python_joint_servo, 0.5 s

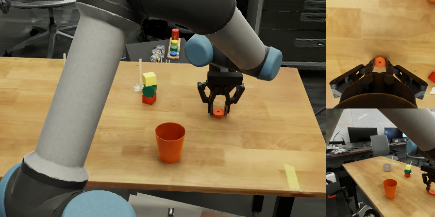R joints -209 -55 96 -131 -90 147, 628 -188 21, 0 0 -100, -8 100 0, 33. Camera -432 -143 757, 81 9 -58, 11 -99 0
arm.servo_j([-3.639, -0.960, 1.671, -2.283, -1.571, 2.565])
arm.gripper.move(0.033)

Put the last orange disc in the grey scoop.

arm.servo_j([-3.587, -1.058, 1.668, -2.176, -1.570, 2.653])
arm.gripper.move(0.000)
